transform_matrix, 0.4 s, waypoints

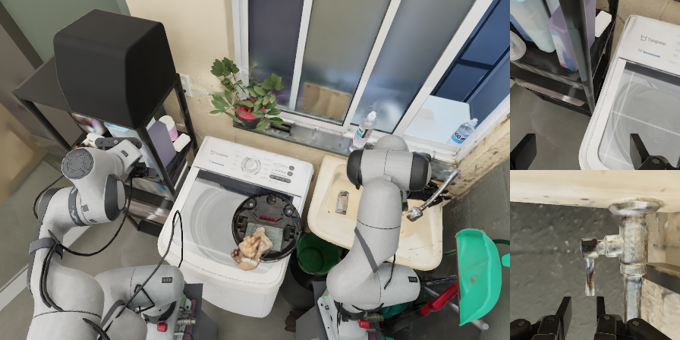R 405 -824 309, -11 -99 -8, 99 -11 -3, 27. L 350 389 593, 47 1 -88, 0 -100 -1, 88. Camera -171 9 1438, 53 -1 -85, -1 -100 1
right matrix: -0.017 0.994 -0.108 0.405 0.080 -0.107 -0.991 -0.824 -0.997 -0.026 -0.078 0.309; gripper: 0.027
left matrix: 0.883 0.002 0.469 0.350 -0.001 -1.000 0.006 0.389 0.469 -0.006 -0.883 0.593; gripper: 0.088

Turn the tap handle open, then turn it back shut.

right matrix: -0.015 0.997 -0.076 0.409 0.104 -0.074 -0.992 -0.831 -0.994 -0.022 -0.103 0.299
